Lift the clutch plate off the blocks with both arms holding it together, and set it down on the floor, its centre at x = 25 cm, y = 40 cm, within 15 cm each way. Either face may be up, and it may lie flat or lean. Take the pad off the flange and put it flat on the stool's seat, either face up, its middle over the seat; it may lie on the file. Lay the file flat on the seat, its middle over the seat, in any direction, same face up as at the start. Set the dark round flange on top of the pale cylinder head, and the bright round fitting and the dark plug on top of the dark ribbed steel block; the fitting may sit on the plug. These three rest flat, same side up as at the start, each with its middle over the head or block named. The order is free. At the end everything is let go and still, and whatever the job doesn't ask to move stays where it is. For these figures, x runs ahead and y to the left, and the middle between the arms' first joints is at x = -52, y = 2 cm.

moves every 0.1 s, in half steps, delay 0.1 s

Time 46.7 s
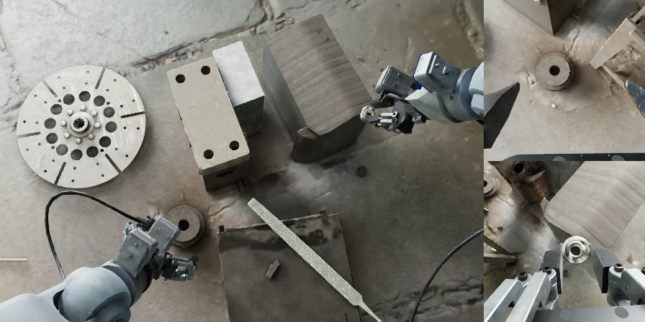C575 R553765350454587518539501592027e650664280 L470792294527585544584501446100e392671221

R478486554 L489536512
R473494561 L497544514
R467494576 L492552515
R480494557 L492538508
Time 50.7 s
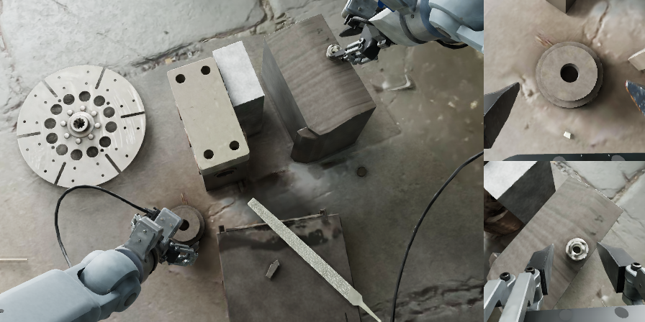C575 R542764377454587519540501592046e634665300 L469822303527586544584501445100e403690232

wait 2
L504516509
L510532517
L505524514
L498522510
L498524510
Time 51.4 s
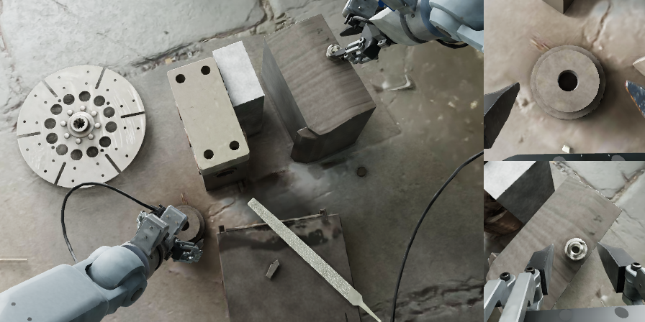C575 R542764377454587519540501592046e634665300 L471826305527586544583502445100e405693234

L504524509
L501518506
L499514504
L499514504
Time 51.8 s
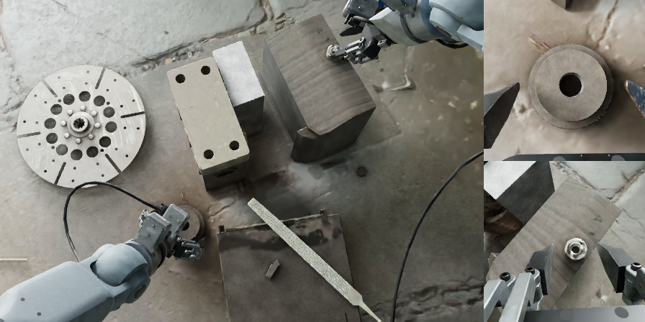C575 R542764377454587519540501592046e634665300 L471830306527586544583502445100e407695236

L501514504
L501514504
L499514504
L499510504
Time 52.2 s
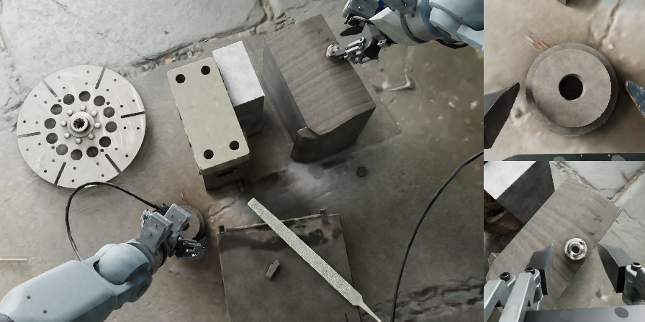C575 R542764377454587519540501592046e634665300 L472833307527586544583502445100e409697237

L497504503500498500460
L500500502500498500460
L500500502500500500460
L498500501500500500460
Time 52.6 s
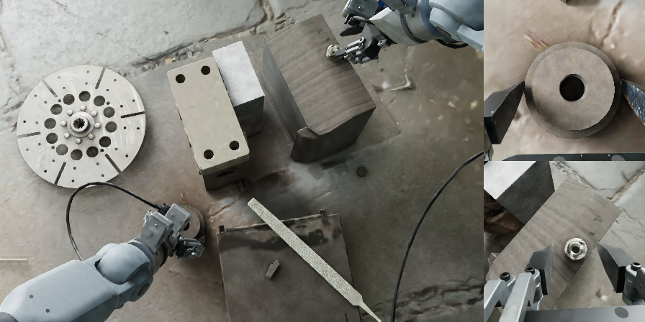C575 R542764377454587519540501592046e634665300 L472833307527586544584501445092e409697237

L498500501500500500460
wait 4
R512498486 L498484501
R525494475 L498468501
R536496464 L498442508
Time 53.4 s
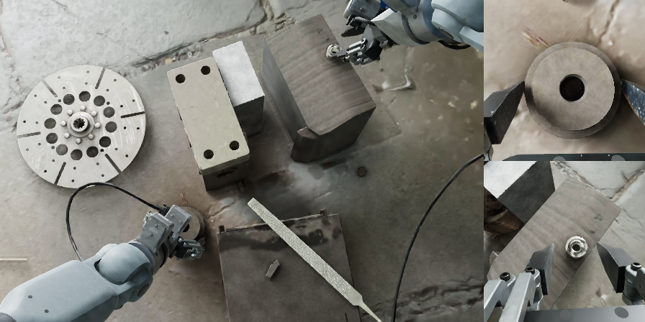C575 R545763375454586520540500592046e636664297 L471832305527587542583501445092e408695236

R538498456 L499422512
R530500460 L503432513
R528504464 L502434517
R528506460 L498426516
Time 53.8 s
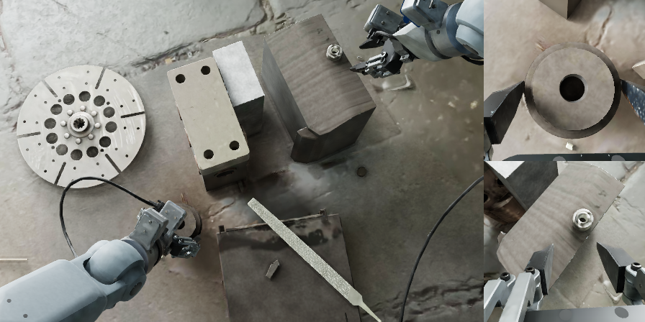C575 R551762368454586520540500592046e642661291 L471820305527587542583501444092e402689233

R536508455 L493416521e471466468
R522506468 L500438518e482480473
R522510468500498500493 L500440516
R528514462500498500493e518482476 L493432513
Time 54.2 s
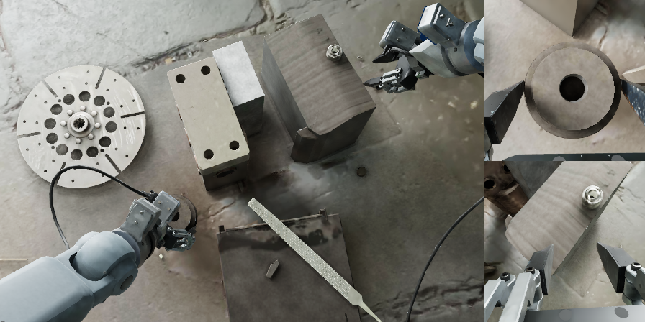C575 R557763362453586520539500592045e647659286 L469808306527587542583501445092e398683229

R538520454499500498495e522482470 L486418525
R520510468 L496438526
R513516470 L496440524
R517528465 L492432525
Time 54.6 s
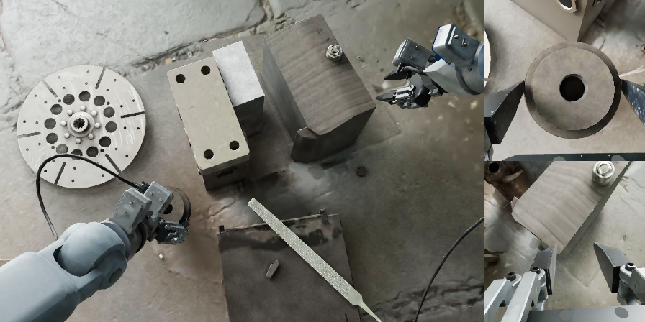C575 R562766356454586520540500592040e650657281 L467797309527587542583501445092e395677226

R527538457 L485418535
R518528469 L493440529
R513530472 L497444530
R512536470 L498436534
